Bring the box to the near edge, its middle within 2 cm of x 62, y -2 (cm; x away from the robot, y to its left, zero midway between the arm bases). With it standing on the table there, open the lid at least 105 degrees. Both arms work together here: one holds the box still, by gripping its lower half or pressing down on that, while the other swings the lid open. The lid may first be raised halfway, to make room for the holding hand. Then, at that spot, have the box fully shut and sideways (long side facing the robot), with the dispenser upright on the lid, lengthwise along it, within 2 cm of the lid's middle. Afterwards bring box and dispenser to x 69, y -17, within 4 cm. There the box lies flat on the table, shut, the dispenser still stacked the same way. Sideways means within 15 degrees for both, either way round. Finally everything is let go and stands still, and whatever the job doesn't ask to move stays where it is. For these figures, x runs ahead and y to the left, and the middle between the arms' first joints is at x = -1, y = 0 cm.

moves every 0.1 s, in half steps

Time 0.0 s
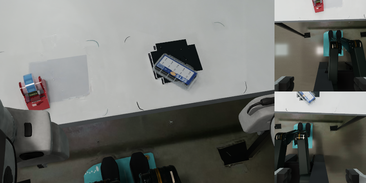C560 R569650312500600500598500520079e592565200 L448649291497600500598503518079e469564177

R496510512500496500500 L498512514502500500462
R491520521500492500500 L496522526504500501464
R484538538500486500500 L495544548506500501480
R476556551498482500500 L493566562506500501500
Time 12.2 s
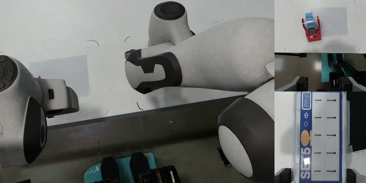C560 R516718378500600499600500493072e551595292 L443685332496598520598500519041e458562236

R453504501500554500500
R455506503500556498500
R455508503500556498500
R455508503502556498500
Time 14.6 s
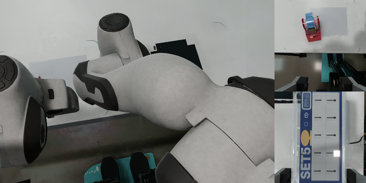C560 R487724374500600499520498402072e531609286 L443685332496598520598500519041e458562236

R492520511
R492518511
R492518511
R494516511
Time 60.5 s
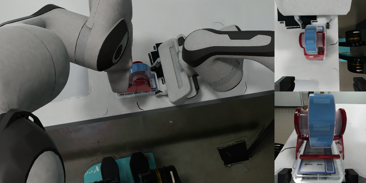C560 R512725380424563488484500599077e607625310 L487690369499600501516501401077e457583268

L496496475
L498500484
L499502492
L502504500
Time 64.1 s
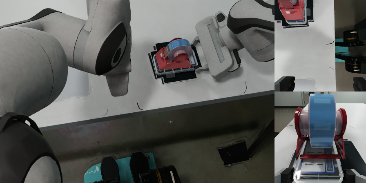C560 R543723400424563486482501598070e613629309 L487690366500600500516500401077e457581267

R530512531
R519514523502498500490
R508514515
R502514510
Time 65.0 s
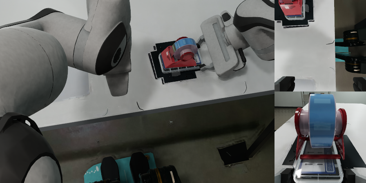C560 R547725403423562486482500598070e613633310 L486690366500600500516500401077e457581267

R497504510500498498509
R497504508500500498508
R497504506
R498506502
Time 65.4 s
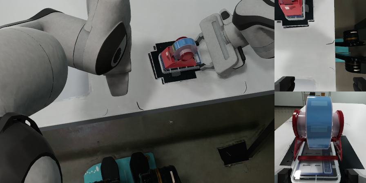C560 R546725404423563485481499598077e612634310 L487690366500600500516500401077e457581267

R500506500
R506502501
R510498501
R520492503
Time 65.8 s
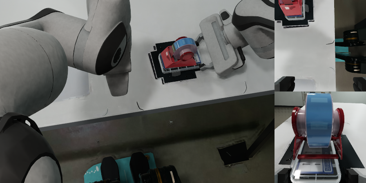C560 R546725404423563486481499598077e612634310 L486690366500600500516500401077e457581267

R530484503
R544468505
R556454504
R564436504
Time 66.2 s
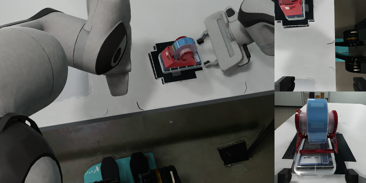C560 R551723406423563486481499598077e613634309 L486690366500600500516500401077e457581267

R564422502
R553424498
R541432494
R524454489
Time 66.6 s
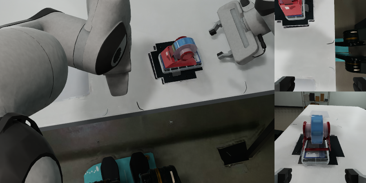C560 R559714408423563487481498598077e616630308 L486690366500600500516500401077e457581267

R510472485
R502484484
R500488484
R500490484
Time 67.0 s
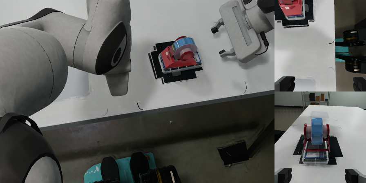C560 R560713408423563487481498598077e616629308 L486690366500600500516500401077e457581267

R500490484
R500490484
R502488486
R503490490
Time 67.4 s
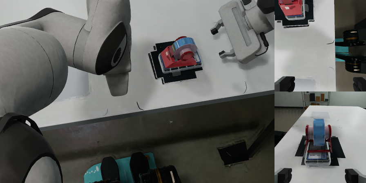C560 R559712407424563485481500598077e617628307 L486690366500600500516500401077e457581267

R503492494
R502496498
hold
R497504504
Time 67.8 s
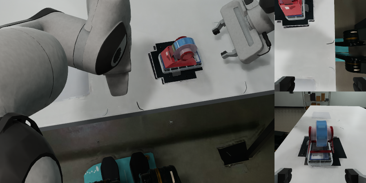C560 R560711406424563485481500598077e618626307 L486690366500600500516500401077e457581267

R497504506
R497504506
R497504506
R497504506
R497502504
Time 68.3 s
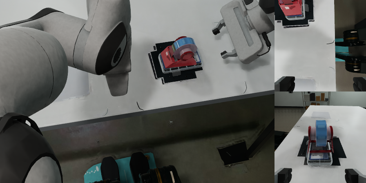C560 R560711406424563485481500598077e618626307 L486690366500600500516500401077e457581267

R497502504
R497504504
R497504504
R498504502
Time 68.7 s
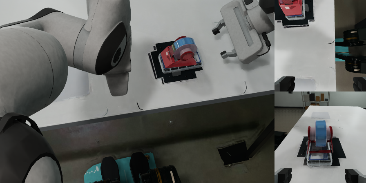C560 R560711406424563486482500598077e618626307 L486690366500600500516500401077e457581267

R497502504
hold
hold
hold
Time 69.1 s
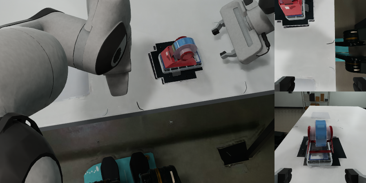C560 R560711406424563486482500598077e618626307 L486690366500600500516500401077e457581267

hold
hold
hold
hold
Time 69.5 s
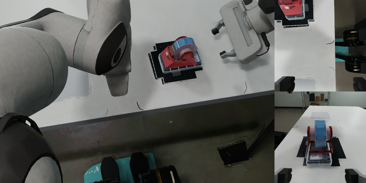C560 R560711406424563486482500598077e618626307 L486690366500600500516500401077e457581267

done
